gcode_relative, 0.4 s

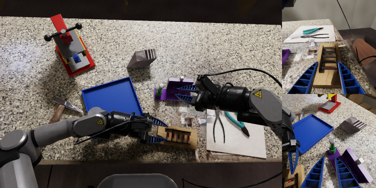R 424 -211 136, 34 74 -58, 90 -44 -4, 24. L 279 -152 61, -15 -95 -26, -99 15 1, 47. Camera 156 -12 848, 34 -6 -94, -1 -100 6

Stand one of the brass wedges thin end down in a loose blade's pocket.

T1 G91 G1 X-4.0 Y31.7 Z-25.6 A18.3 B-6.4 C-2.1 S24.0
T2 G91 G1 X4.7 Y18.8 Z13.7 A2.3 B-0.7 C-0.4 S47.2
